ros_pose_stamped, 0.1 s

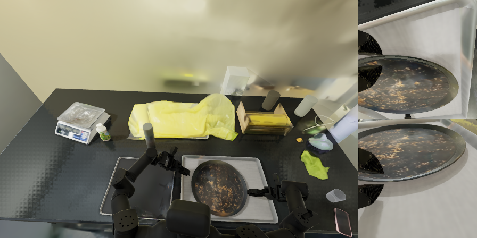R 362 -456 34, 14 74 -66, -12 -65 -75, 17. L 443 -7 68, -6 -73 -69, -15 -67 73, 17. Camera -42 39 1235, 65 4 -76, 9 -100 2
right_pose: {position: {x: 0.3621, y: -0.4559, z: 0.0337}, orientation: {x: -0.908, y: 0.083, z: -0.038, w: 0.408}}
right_gripper: {position: 0.0170}
left_pose: {position: {x: 0.4433, y: -0.0070, z: 0.0679}, orientation: {x: 0.914, y: -0.080, z: 0.001, w: 0.397}}
left_gripper: {position: 0.0169}

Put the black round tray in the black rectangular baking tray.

right_pose: {position: {x: 0.3616, y: -0.4560, z: 0.0329}, orientation: {x: -0.909, y: 0.083, z: -0.038, w: 0.407}}
right_gripper: {position: 0.0158}
left_pose: {position: {x: 0.4415, y: -0.0092, z: 0.0638}, orientation: {x: 0.915, y: -0.081, z: -0.001, w: 0.396}}
left_gripper: {position: 0.0160}
